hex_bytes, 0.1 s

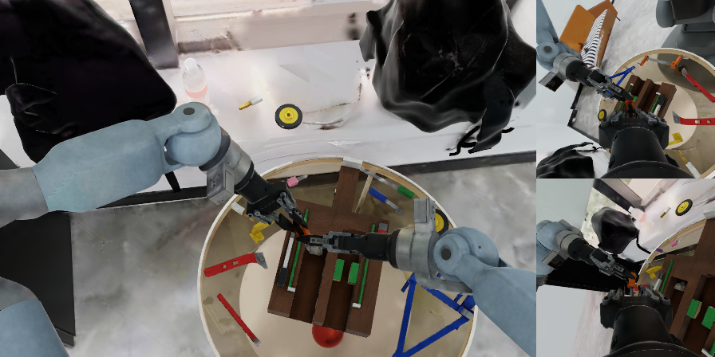R 73 988 305, -84 49 24, 54 82 19, 35. L 63 990 328, 64 71 -31, -77 58 -27, 20. Camera 1232, 0 92 40, 100 0 0

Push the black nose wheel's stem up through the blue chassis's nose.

800800800800800800A9E800800800800800800FFF
